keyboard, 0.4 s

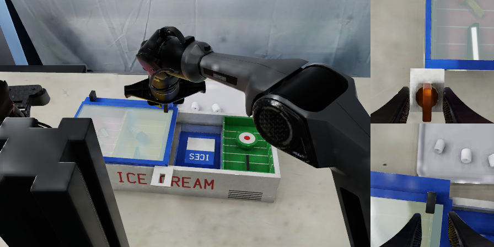R -41 453 587, 0 84 54, 100 -3 5, 25. L -273 471 432, 4 95 32, 99 -1 -11, 32. Camera 592, 0 66 75, 100 0 0

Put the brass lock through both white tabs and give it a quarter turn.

R> a4 f17 w10 i1 e5 j1 x1 L> x1
